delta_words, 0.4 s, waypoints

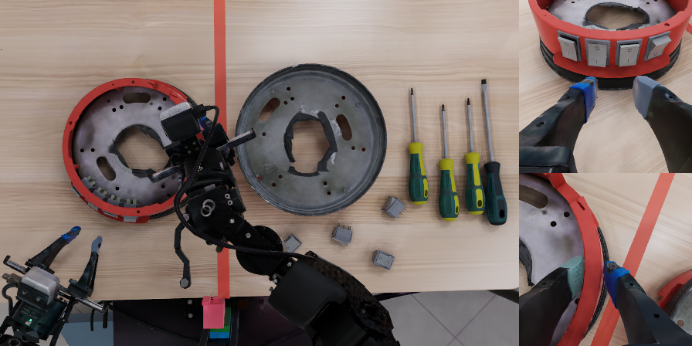R -76 740 78, -22 74 64, 92 -7 40, 17. L -242 740 -98, 43 34 84, 89 -1 -45, 29. Camera 808, 4 100 0, 100 -4 0

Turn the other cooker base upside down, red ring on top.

R right 10 up 37 near 4 tipnear 1 cw 1 open 18 L right 0 close 1
